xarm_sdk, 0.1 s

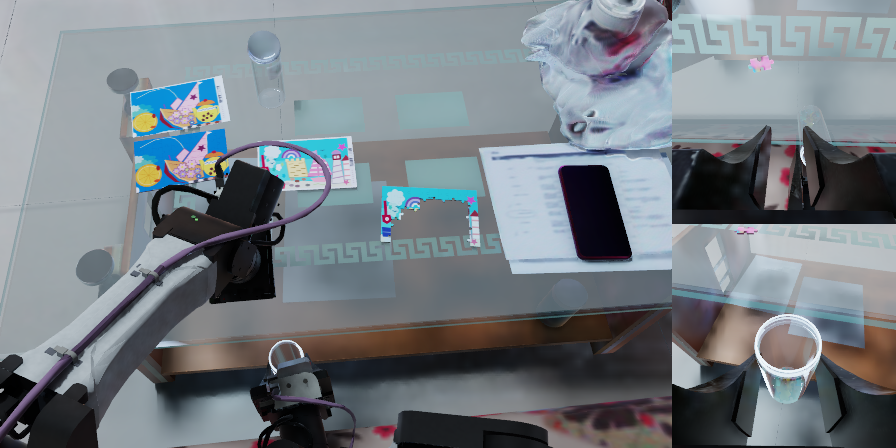R 248 108 -38, 97 18 -13, 19 -98 2, 51. L 330 156 53, 37 2 -93, 2 -100 -2, 31. Camera 12 49 794, 49 -3 -87, -7 -100 -1
right.set_servo_cartesian([247.6, 108.0, -37.6, 170.1, -82.2, 20.6])
right.set_gripper_position(494)
left.set_servo_cartesian([330.2, 155.9, 52.9, -179.0, -21.8, 1.0])
left.set_gripper_position(299)

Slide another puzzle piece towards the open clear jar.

right.set_servo_cartesian([245.7, 106.7, -37.6, 170.4, -82.3, 20.3])
right.set_gripper_position(386)
left.set_servo_cartesian([358.6, 175.9, 50.5, -179.2, -19.5, -0.3])
left.set_gripper_position(338)
